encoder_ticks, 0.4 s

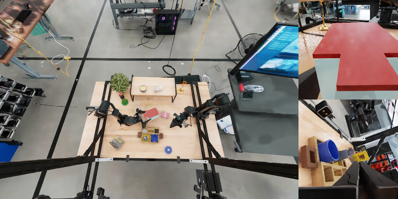R joints 7 86 5 75 -32 -71, -121 -159 129, -61 78 -13, 23 33 92, 0. L joints -16 121 33 78 -40 -6, -15 24 75, 41 -90 -15, -91 -41 0, 70. Camera -302 11 1037, 42 1 -91, 1 -100 0
2124,3030,2101,2901,1681,1246,0,1870,3428,2426,2934,1592,1976,70

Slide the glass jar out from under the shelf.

2124,3030,2101,2901,1681,1246,0,1862,3431,2436,2929,1600,1977,60
